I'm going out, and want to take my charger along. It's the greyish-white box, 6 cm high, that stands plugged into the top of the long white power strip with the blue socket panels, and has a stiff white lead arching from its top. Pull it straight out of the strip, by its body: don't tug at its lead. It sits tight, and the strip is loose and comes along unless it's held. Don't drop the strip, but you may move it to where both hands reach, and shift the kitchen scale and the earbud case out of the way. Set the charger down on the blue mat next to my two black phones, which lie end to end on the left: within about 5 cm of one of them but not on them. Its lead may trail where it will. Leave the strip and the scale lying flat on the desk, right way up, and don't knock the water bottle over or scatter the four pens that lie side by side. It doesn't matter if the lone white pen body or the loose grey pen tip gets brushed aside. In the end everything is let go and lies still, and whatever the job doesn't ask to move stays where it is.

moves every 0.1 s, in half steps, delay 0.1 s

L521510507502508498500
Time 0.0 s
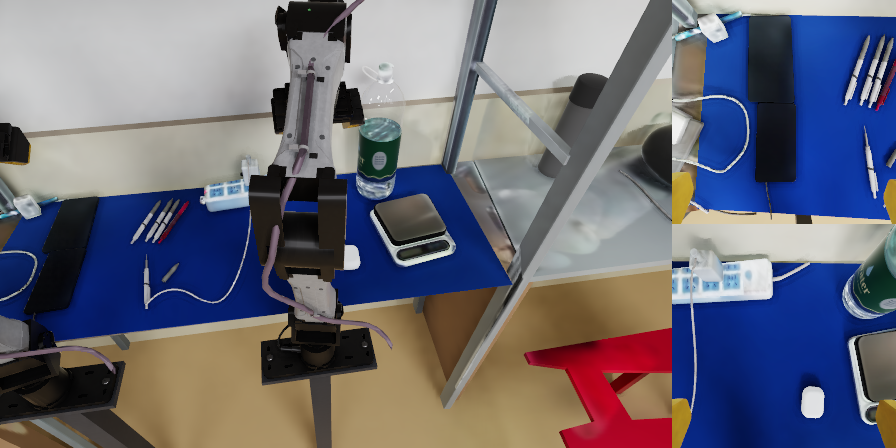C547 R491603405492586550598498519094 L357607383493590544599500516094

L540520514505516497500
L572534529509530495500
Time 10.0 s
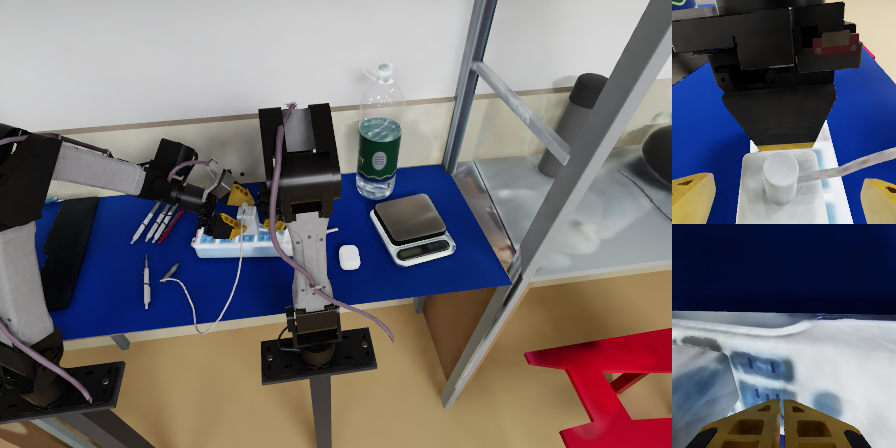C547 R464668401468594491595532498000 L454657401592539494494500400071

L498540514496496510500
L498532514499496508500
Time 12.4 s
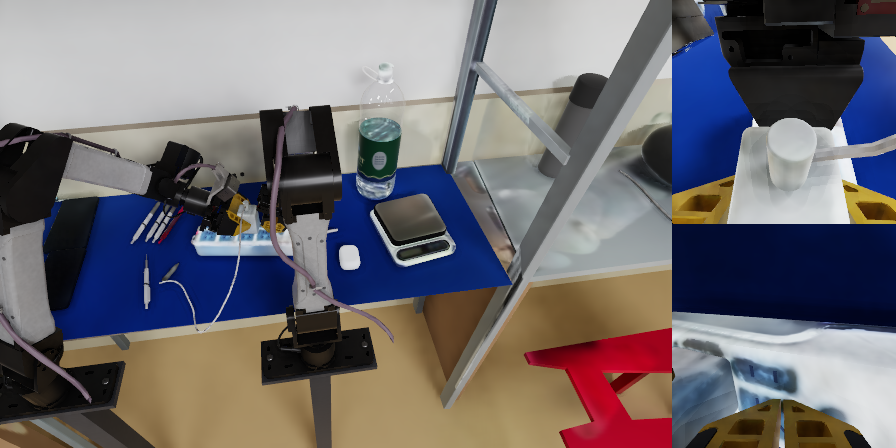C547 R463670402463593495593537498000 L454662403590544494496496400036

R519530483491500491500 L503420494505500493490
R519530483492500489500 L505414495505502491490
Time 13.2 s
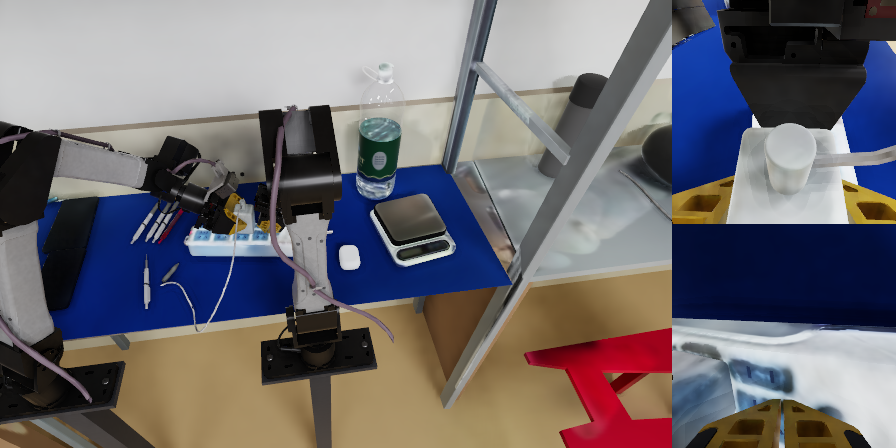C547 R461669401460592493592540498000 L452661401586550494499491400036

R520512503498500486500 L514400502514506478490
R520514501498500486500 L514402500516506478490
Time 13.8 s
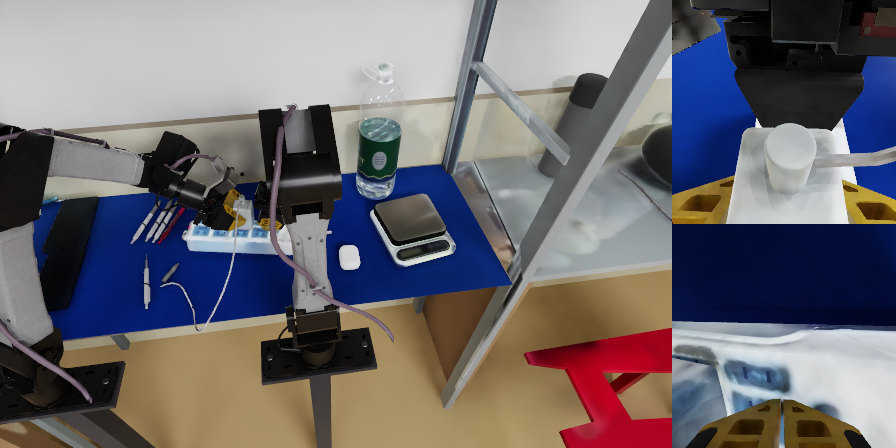C547 R462669402463593493593537497000 L453654403588548497499495400036

R507506495 L502494490499504496490
R505504495 L491586493477496515490
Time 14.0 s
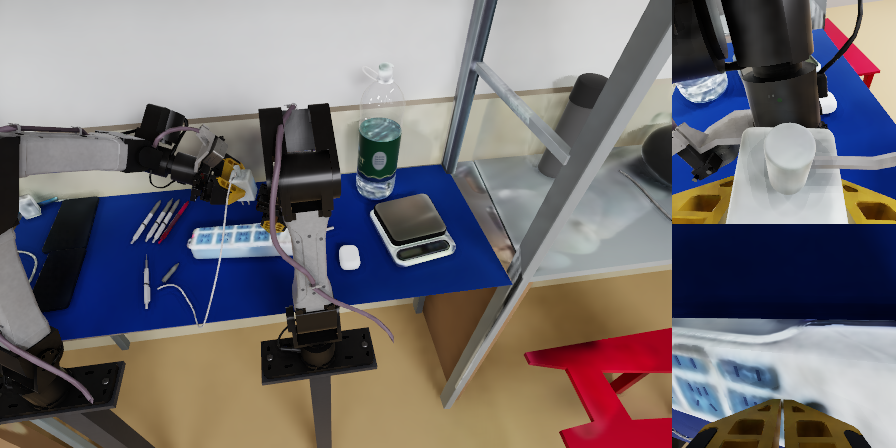C547 R463670402465593492594535497000 L455636402594535496493508401036

R505504495 L488610500474492522490
R505504495 L490598502481492519490
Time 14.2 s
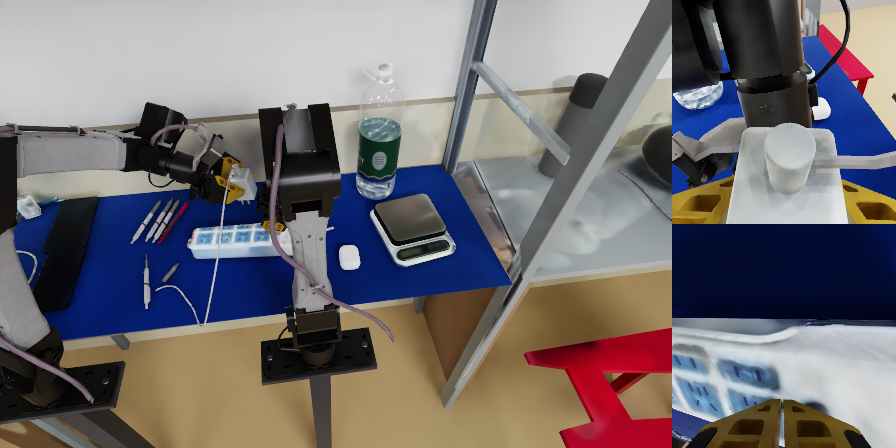C547 R463670402465593492594535497000 L455637401593535494492504400036

R505504495 L491572505489492517490
R505504495 L493542505496494512490
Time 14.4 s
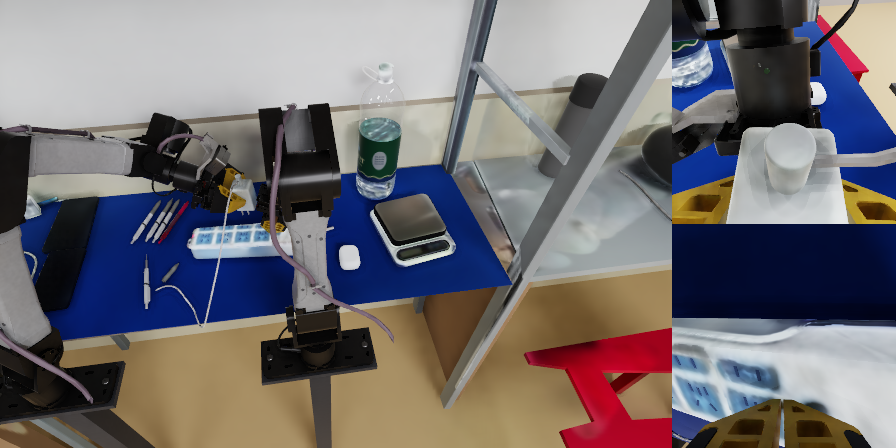C547 R463670402465593492594535497000 L454644401592539493494498400036

R505504495 L495520505501496506490
R505504495 L498508502
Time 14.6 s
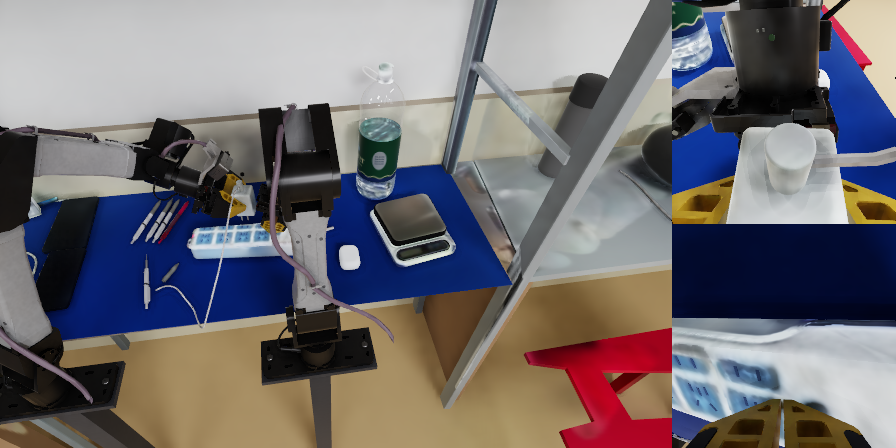C547 R463670402465593492594535497000 L454647401591541494495497400036

R505504495 L500504500
R505504495
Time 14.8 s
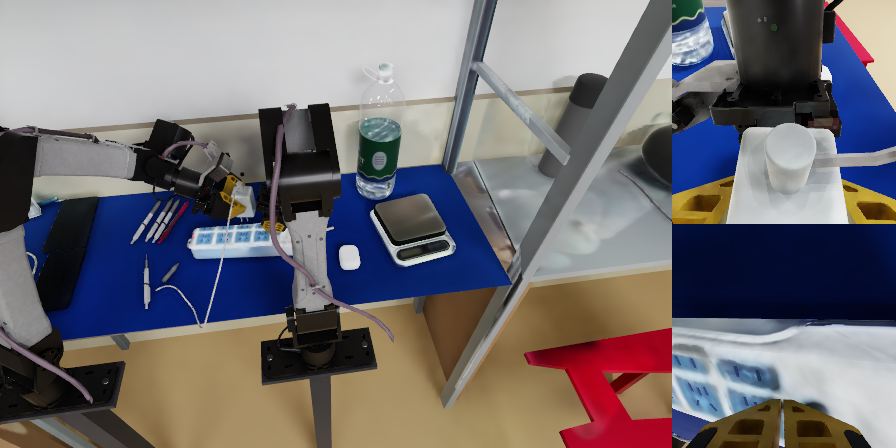C547 R463670402465593492594535497000 L454648402590542495496496400036

R505504495
R505504495
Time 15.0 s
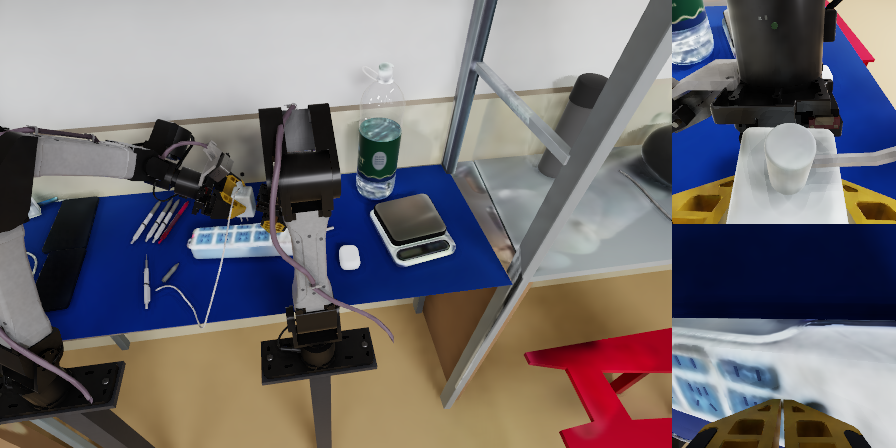C547 R463670402465593492594535497000 L454648402590542495496496400036

R505494495 L490498496501494506490
R505484495 L481496493500486514490
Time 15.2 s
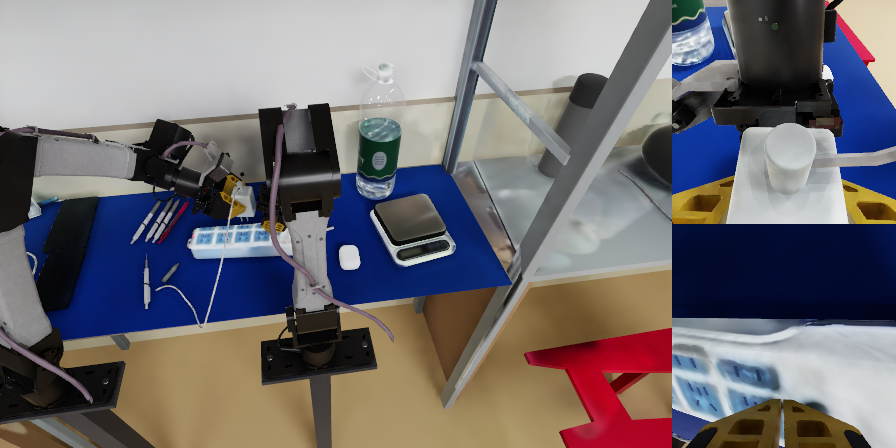C547 R463670402465593492594535497000 L453648402590543495496497400036

R509464497503500492500 L462490486500474526490
R508444503510500489500 L448472482503464535490
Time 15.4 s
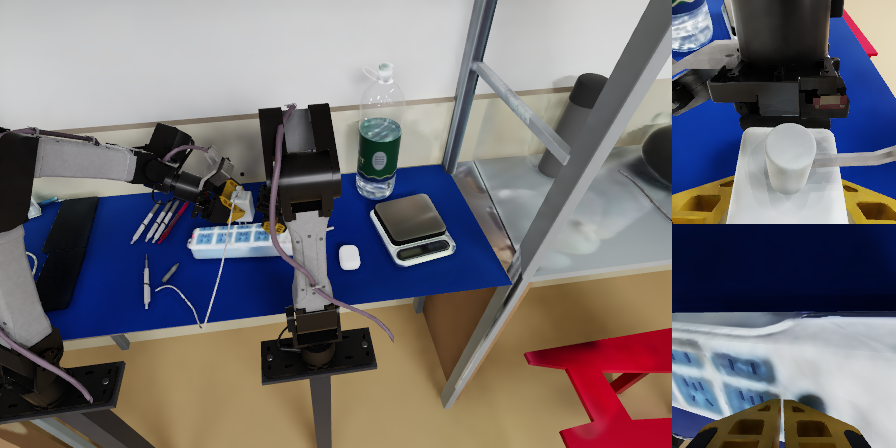C547 R464670400467594489594533496000 L452651400588547497500494400036

R516418515521500485528 L432460481503456543490
R521394523531500485528 L420464482501450549490
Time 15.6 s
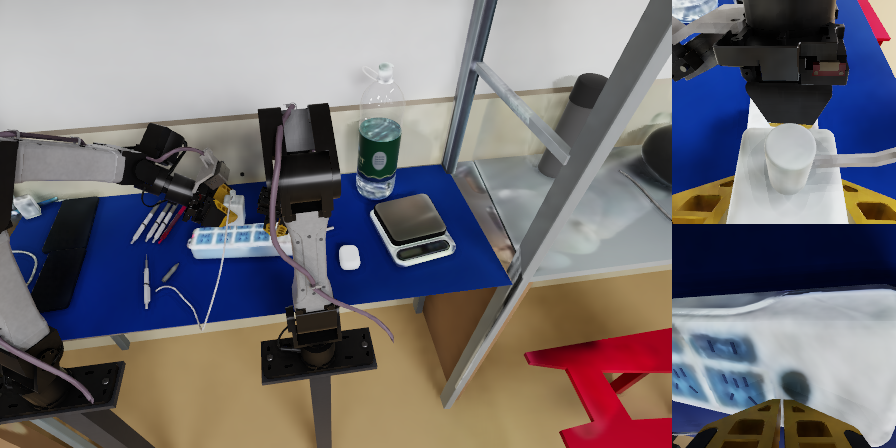C547 R466668398473595486596527496005 L447650398583556503508494401036

R534390528535502485540 L410478480494446552490
R545396525533502485537 L402488479492442551490
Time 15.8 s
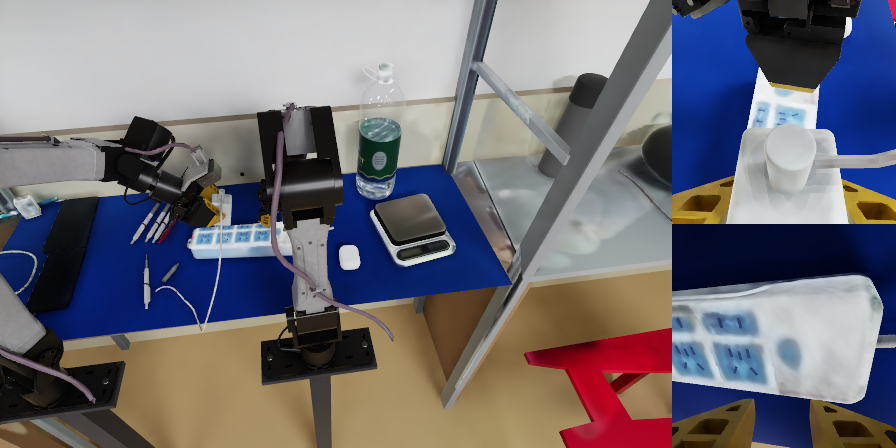C547 R468661398478597491598522497033 L441648395574566511520494402036

R551412522526502488540 L396492476488442551490
R554424520526500490528 L393494473486442550490
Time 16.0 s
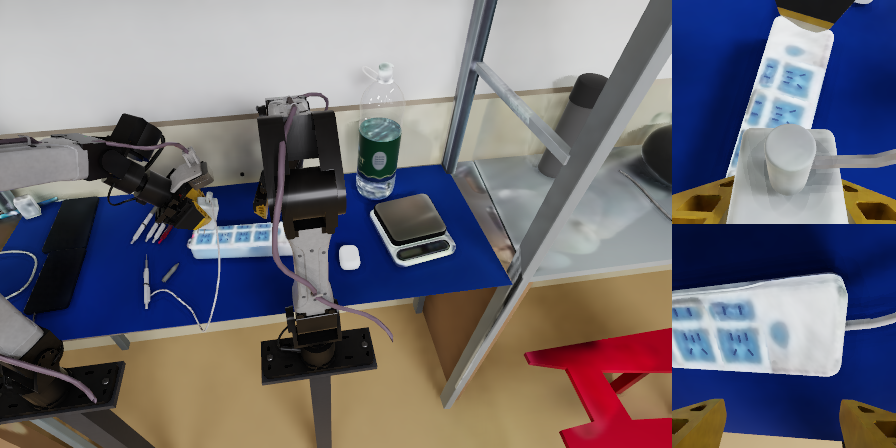C547 R471655398483598496599517498064 L434648392562577516533493406036

R546438519523498493522 L389496473484442550490
R534446515521496497512 L386496476482440548490
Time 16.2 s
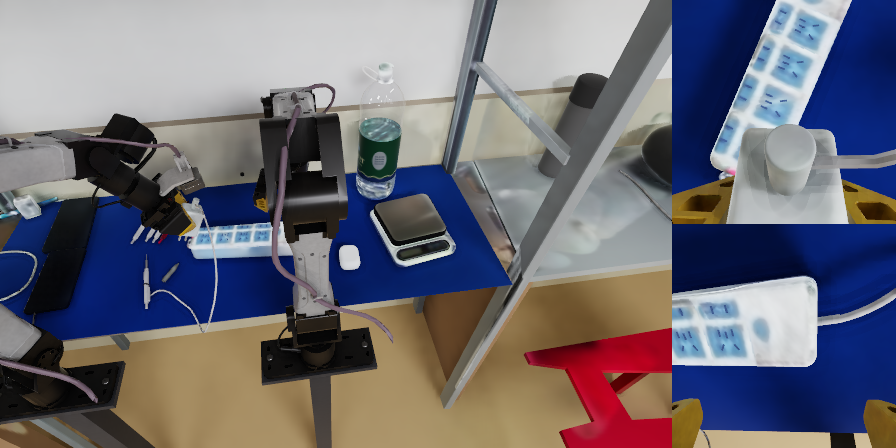C547 R475652399487599498599513497085 L426650388548586517546492411036

R518454517518498501505 L386496478481440546490
R508462515516498502500 L385494482481440544490
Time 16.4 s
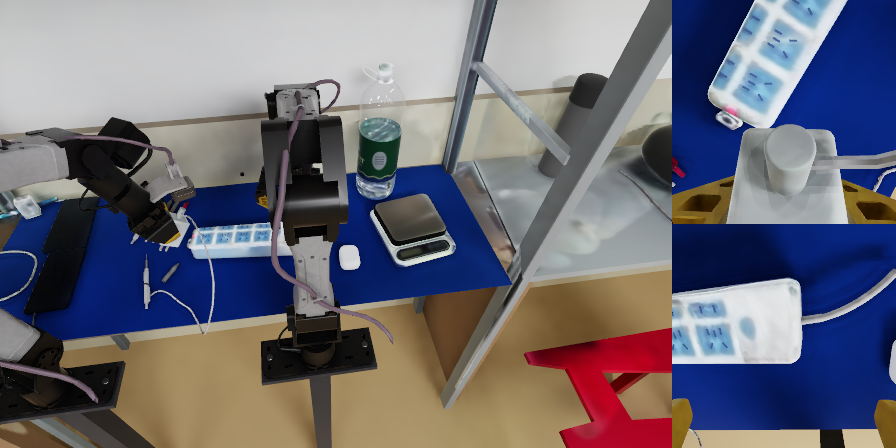C547 R478650399489599500599511498093 L418652383534593513557491418036

R502464514516498504500 L387492487482440540490
R500466512516498504500 L390490489482440538490
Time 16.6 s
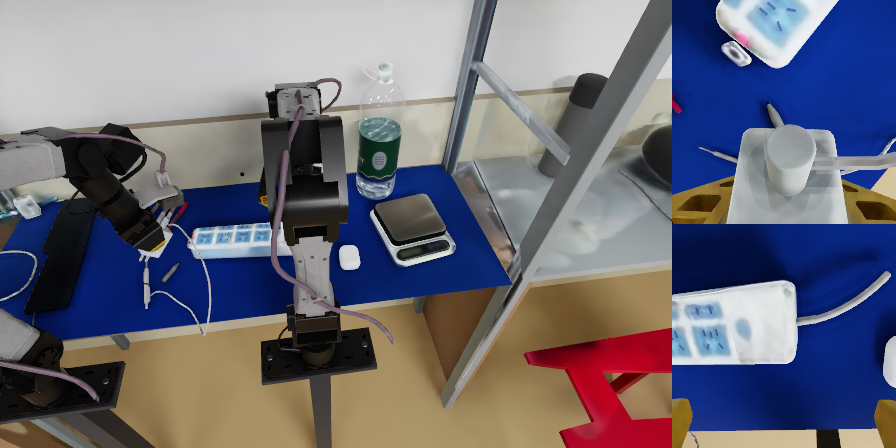C547 R479650399490599500599510498093 L409655379521598507568490428036

R500464512515498506500 L396498490478440535490
R498464510513500506500 L401510489472442534490
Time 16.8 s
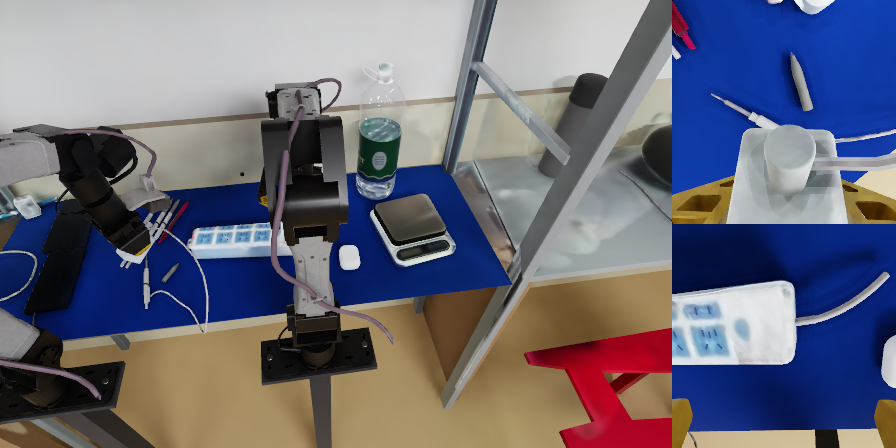C547 R479649399490599501599510499093 L401655376511599500579491439036

R498470510511500506500 L407522488469442532490
R497484506507500505500 L411526486465444531490
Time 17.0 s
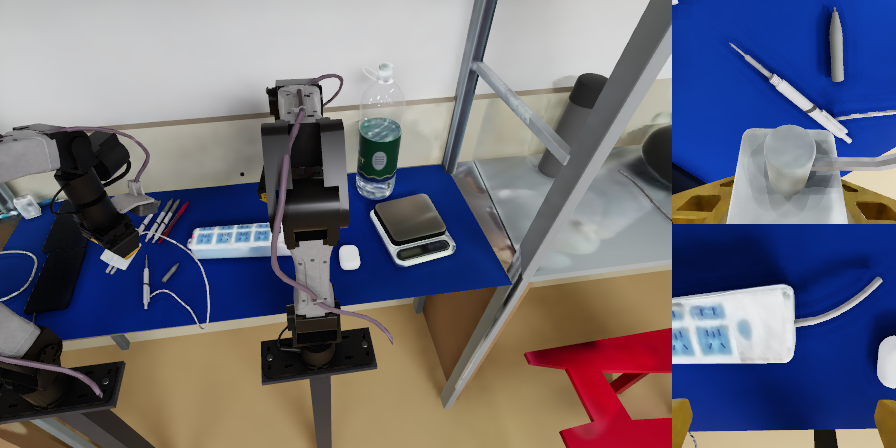C547 R479647400490599504599510499093 L394658374504599491587492451036

R498496502 L419532489463444527490
R496500501 L427538491462446524490
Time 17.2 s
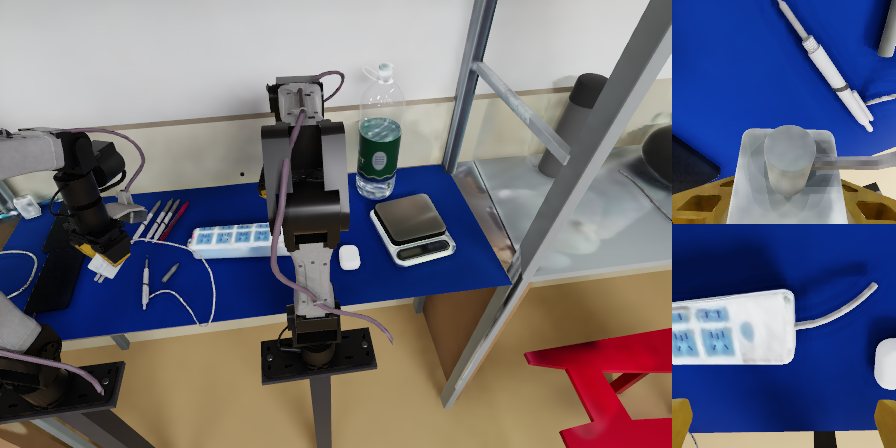C547 R479646401489599506599511499093 L389661372500598481592492462036

R496500501 L436546494475458518490
L444550495485470516490
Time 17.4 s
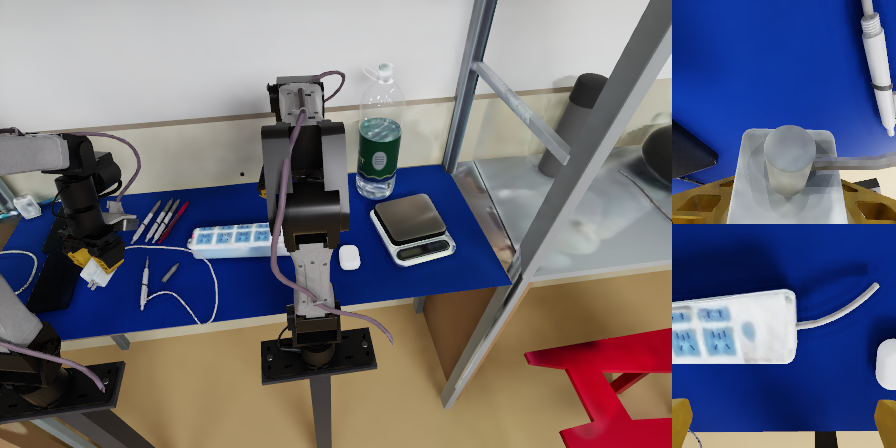C547 R479645401488599506599512500093 L382667370500594465597492479036

L458544498496484512490
L468542487495492509490
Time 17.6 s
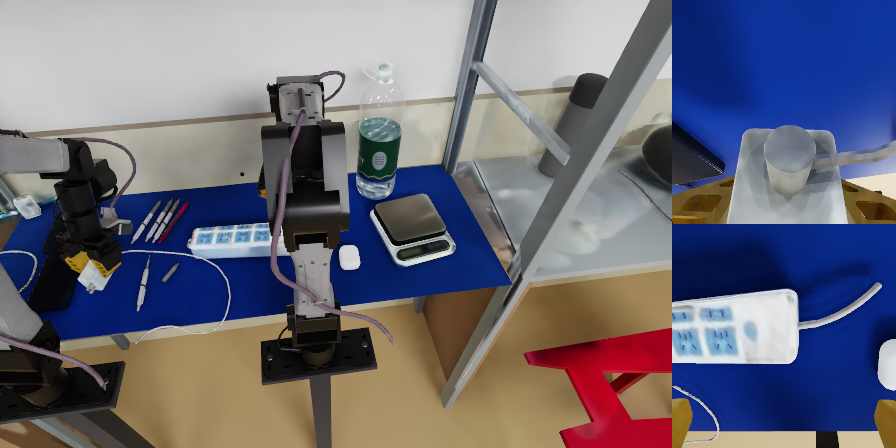C547 R479645400488599506599512500093 L379671371501593464599494486036

L478530486495496509490
L481520489497498508490
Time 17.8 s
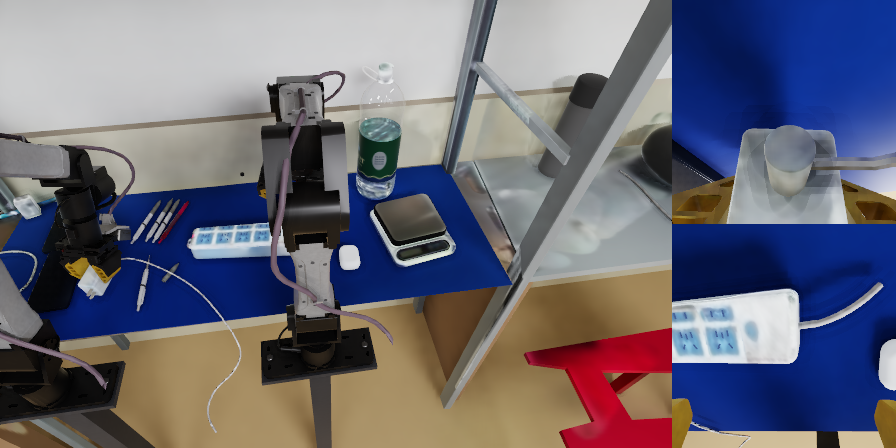C547 R479645400487599506599513500093 L378675370501593463599494488036

L483508493497498508490
L485502494497498508490
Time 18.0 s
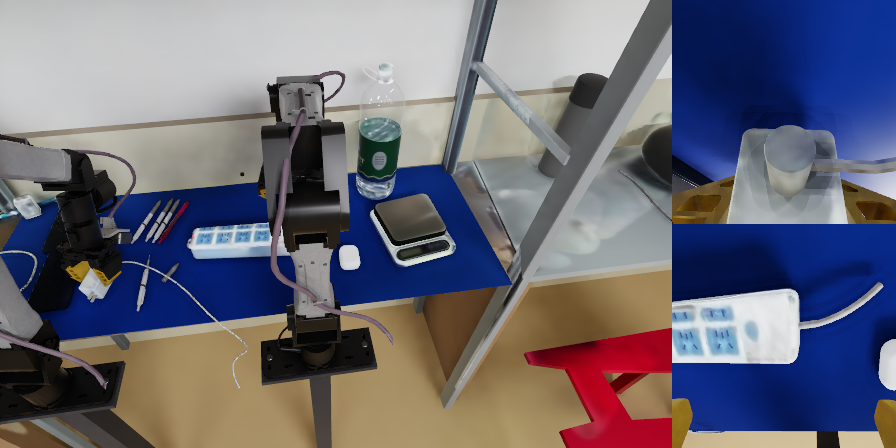C547 R479645400487599506599513500093 L377677370501593463599495488036

L484500496497498508490
L484498496499500508490
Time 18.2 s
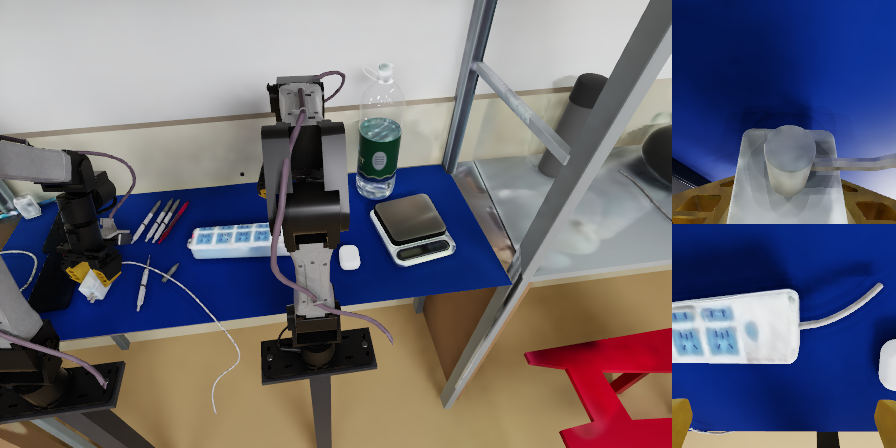C547 R479645401487599506599513500093 L377677370501593462599495488036

L486498496499500508490
L484498496497500508490
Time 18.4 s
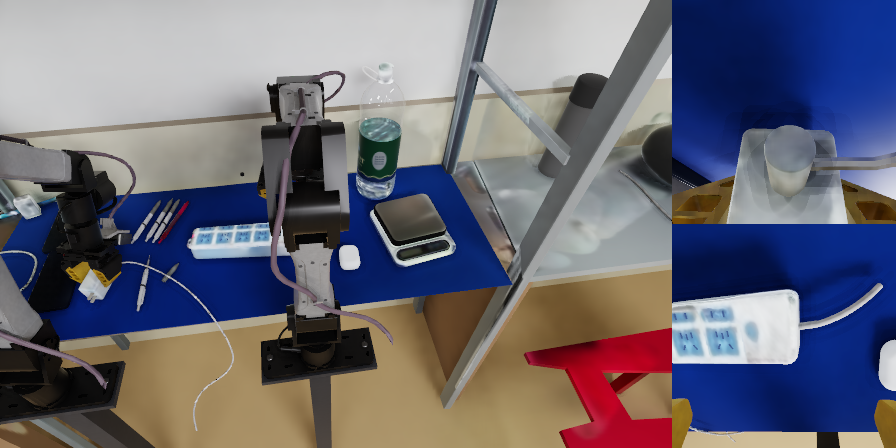C547 R479645401487599506599513500093 L377677370500593462599495488036

L486498496497498506490
L490498496
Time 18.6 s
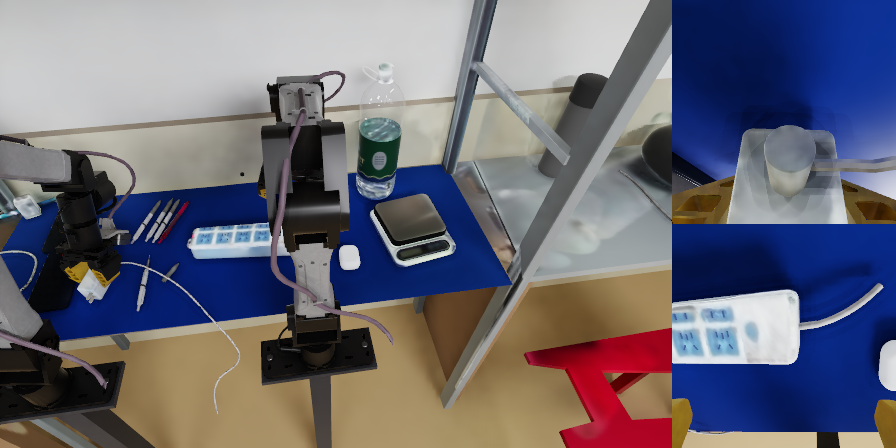C547 R479645401487599506599513500093 L376677370499593462599496488036

L496498497
hold
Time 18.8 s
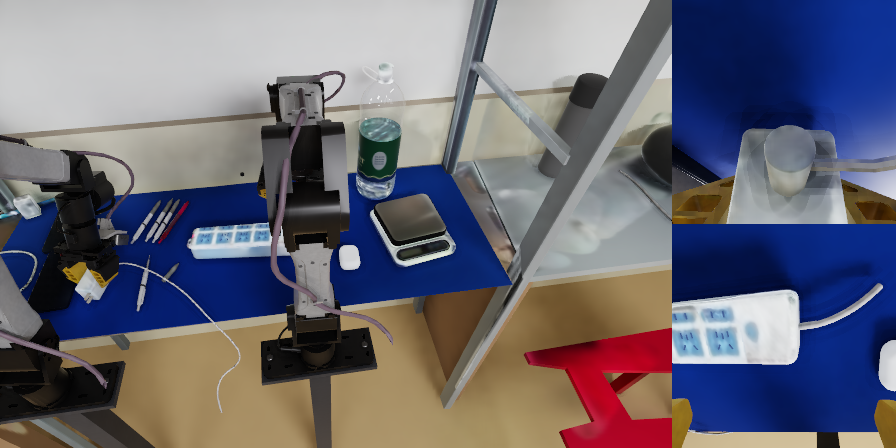C547 R479645401487599506599513500093 L375677369498592462599497488036

hold
hold
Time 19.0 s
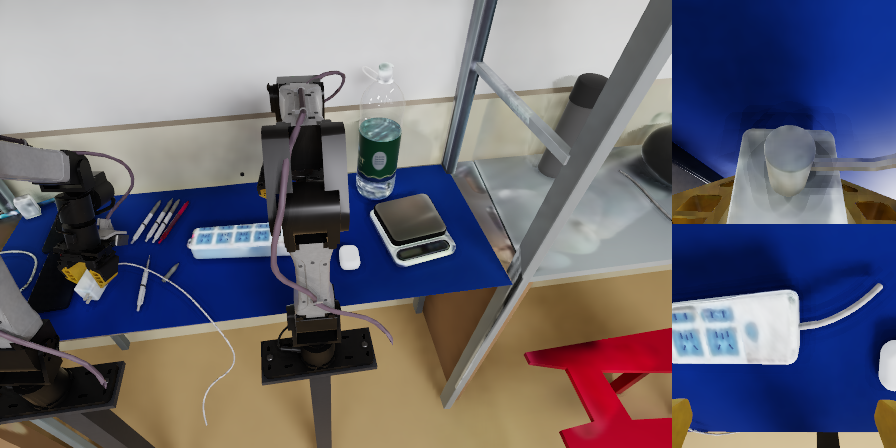C547 R479645401487599506599513500093 L375677369498592461599497488036

hold
hold
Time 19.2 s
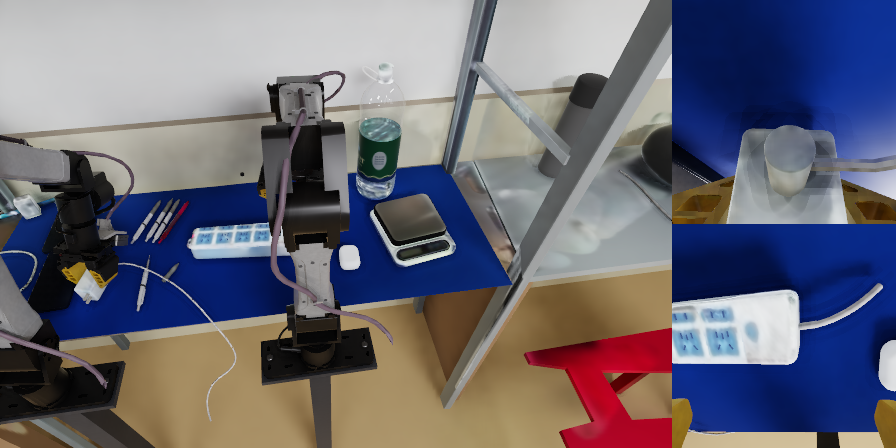C547 R479645401487599506599513500093 L375677369498592461599497489036

hold
hold
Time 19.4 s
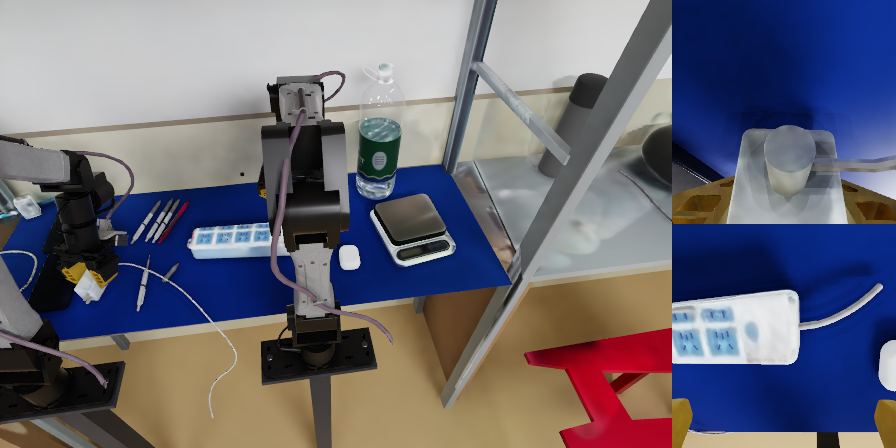C547 R479645401487599506599513500093 L375677369498592461599498489036

hold
hold
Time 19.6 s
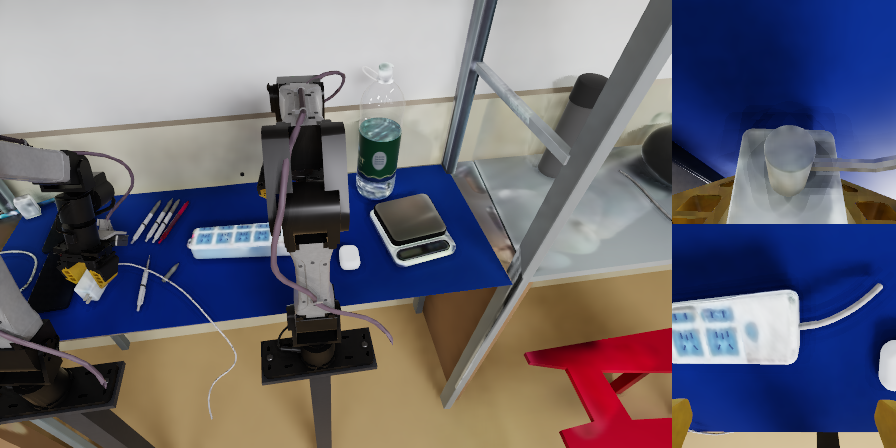C547 R479645401487599506599513500093 L375677369498592461599498489036

hold
L502500502502500500523
L500500502502500500523
L500498502502500500520
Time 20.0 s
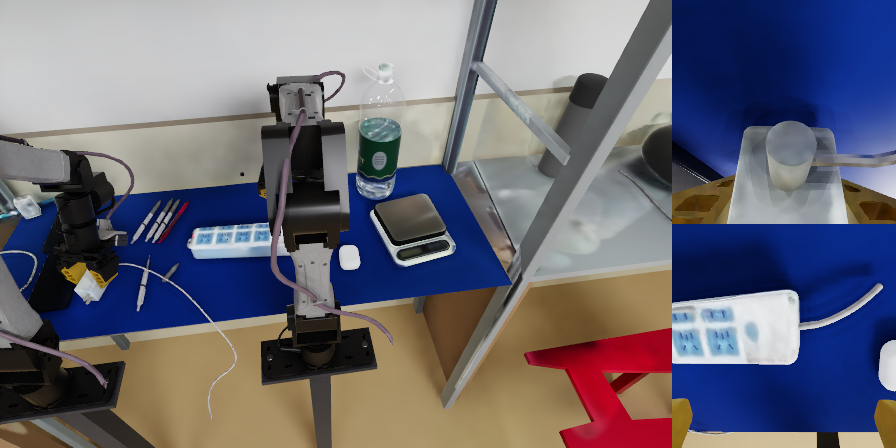C547 R479645401487599506599513500093 L375677369498592461599498489047

hold
hold
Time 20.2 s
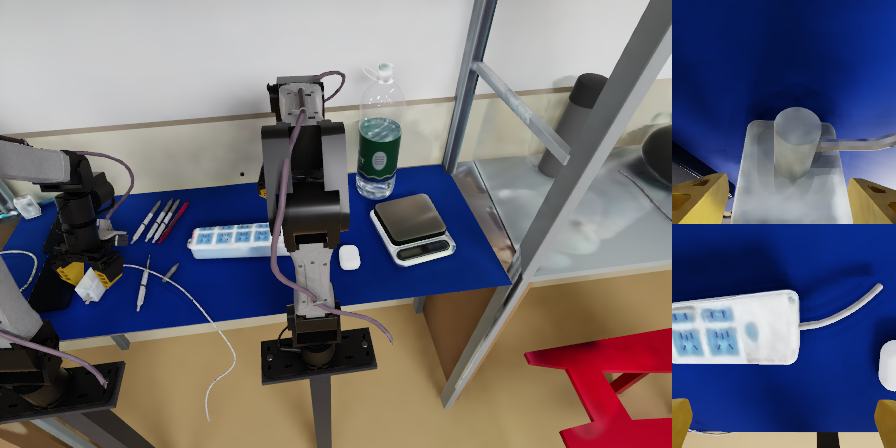C547 R479645401487599506599513500093 L375677369498592461599498489058

hold
L500482502508500499500
L500464502514500498500
L497428506529498498518
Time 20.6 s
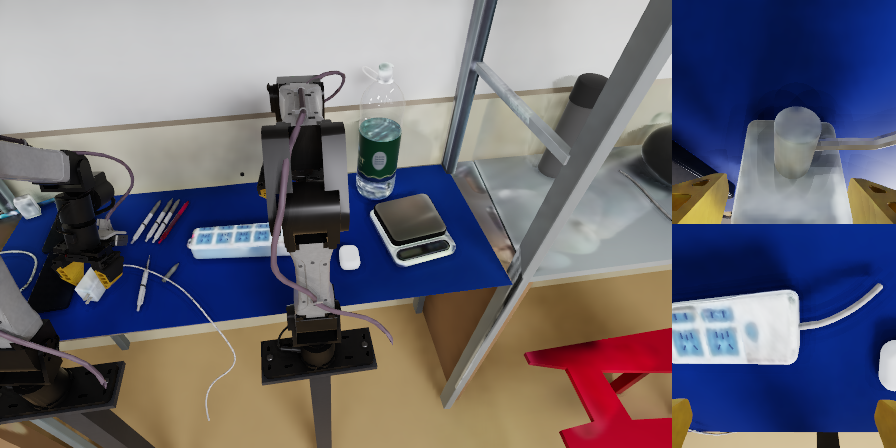C547 R479645401487599506599513500093 L375676369498592462599498489058

L495400507539496498518
L490386511543494497522
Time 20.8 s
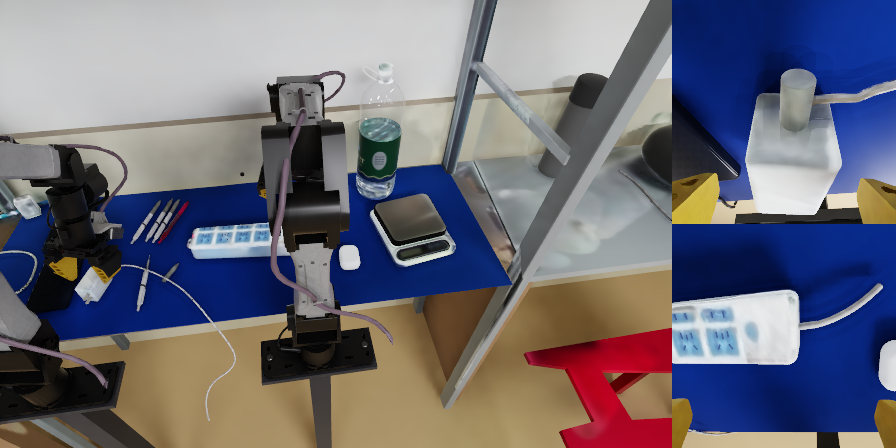C547 R479645401487599506599513500093 L375670369498595469599499490071

L490382515543496495514
L490390523539496494511
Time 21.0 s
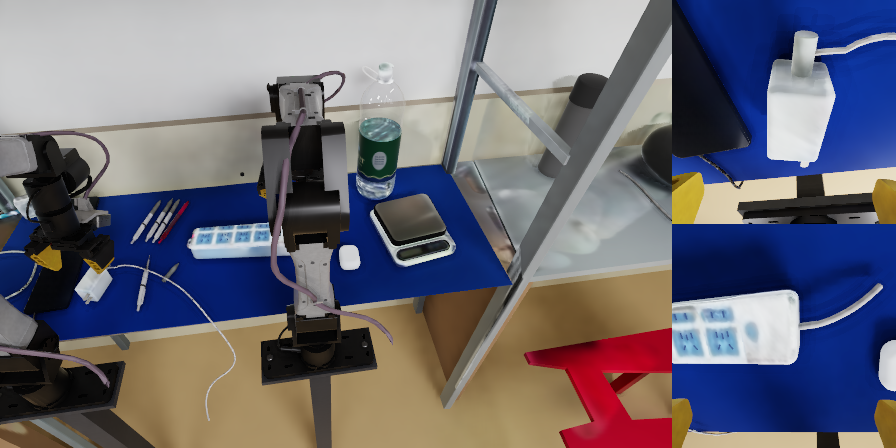C547 R479645401487599506599513500093 L374661369499598479600500492086

L492400525535500493505
L497436520523502495500
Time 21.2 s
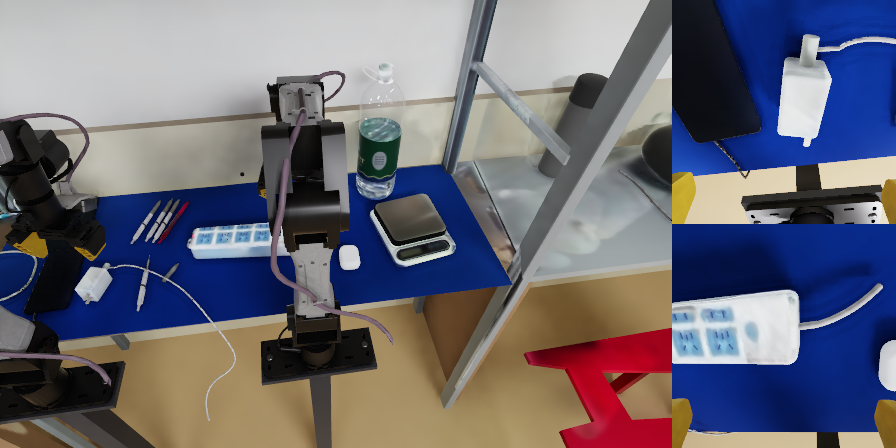C547 R479645401487599506599513500093 L373652370500599489600500495092

L500466512513504496500
L503486507507504497500
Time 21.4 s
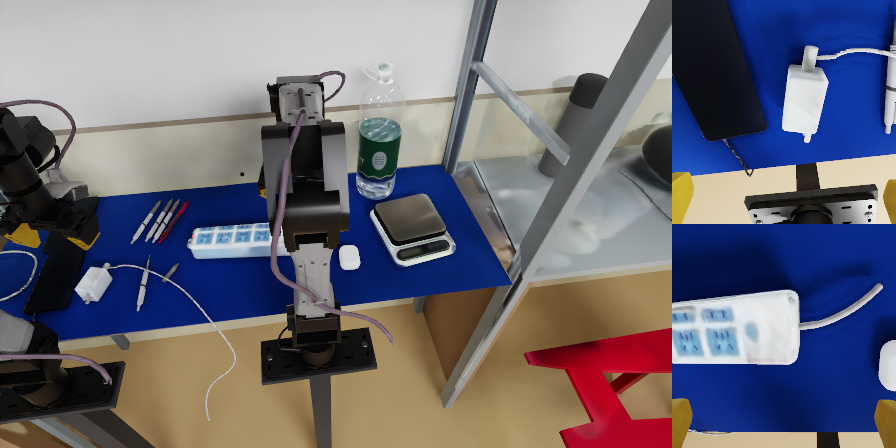C547 R479645401487599506599513500093 L372648372500600494600500495093

L503488507507504497500
L501488506507504497500
